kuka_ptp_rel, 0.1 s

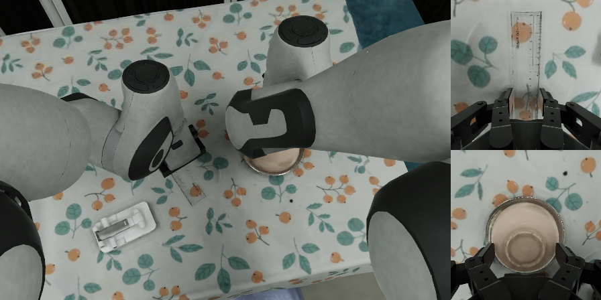R joints 6 14 -1 -138 1 152 100, 493 -209 75, -1 0 -100, -62 78 1, 80. L joints -12 29 -12 -126 13 154 78, 499 17 19, 0 0 -100, -40 92 0, 35. Camera 132 -35 866, 40 -7 -91, -18 -98 0

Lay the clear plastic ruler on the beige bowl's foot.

R: PTP_REL {A1 0.00, A2 -0.64, A3 -0.03, A4 -0.07, A5 -0.04, A6 -0.58, A7 0.01}
R: GRIP(79.5)
L: GRIP(0.2)
